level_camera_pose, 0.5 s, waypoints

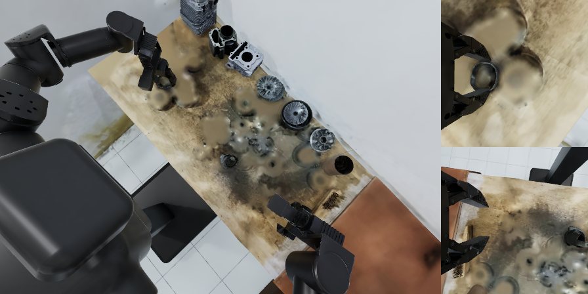R 245 773 -113, -1 100 0, 59 0 81, 70. L -253 903 480, 0 100 0, -98 0 21, 69. Camera 912, 1 98 18, 100 -1 0
R561693222499600500559500581070 L437726370500600500402500521069

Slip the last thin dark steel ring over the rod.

L447709359500600500402500521047
